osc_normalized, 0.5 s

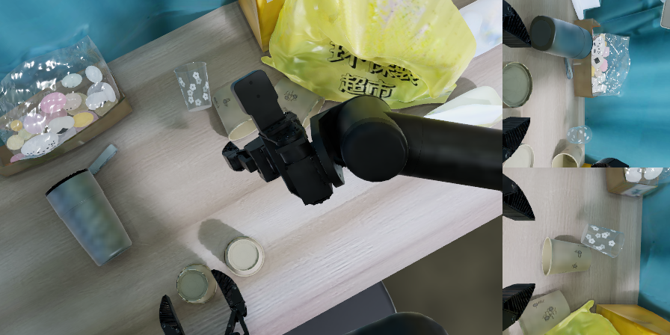R 375 -104 130, 44 6 -90, 8 -100 -3, 76. L 210 104 83, 97 0 -24, 0 -100 -1, 82. Camera 187 1 1099, 15 -8 -99, -47 -88 0

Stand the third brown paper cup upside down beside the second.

[0.290, 0.009, -0.104, -0.039, 0.324, -0.045, -0.46, -0.189, 0.003, 0.356, 0.002, -0.003, -0.005, -1.00]
